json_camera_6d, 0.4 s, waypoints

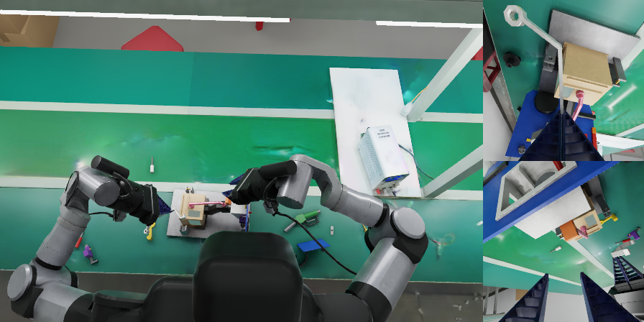R -40 85 1032, -56 18 81, -51 70 -50, 39. L -230 157 1071, 44 37 82, -21 -84 49, 3. Camera 1227, 1 -41 -91
{"right": {"position": [-0.040, 0.085, 1.032], "rotation": [0.654, 0.696, 0.296, -0.513, 0.696, -0.503], "gripper": 0.039}, "left": {"position": [-0.230, 0.157, 1.071], "rotation": [-0.871, 0.391, 0.298, -0.210, -0.843, 0.495], "gripper": 0.003}}

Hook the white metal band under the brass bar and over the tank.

{"right": {"position": [0.006, 0.064, 1.007], "rotation": [0.357, 0.864, 0.355, -0.686, 0.501, -0.528], "gripper": 0.040}, "left": {"position": [-0.115, 0.077, 1.021], "rotation": [-0.577, 0.731, 0.365, -0.457, -0.658, 0.598], "gripper": 0.000}}
